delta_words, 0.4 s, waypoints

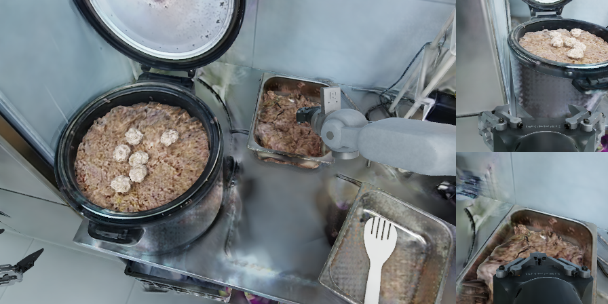R 220 795 628, -11 67 74, 99 1 14, 0. L -418 675 198, 33 58 74, 92 -2 -40, 102. Camera 951, 0 86 51, 100 0 0

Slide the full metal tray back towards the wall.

R left 37 down 25 near 148 tipaway 0
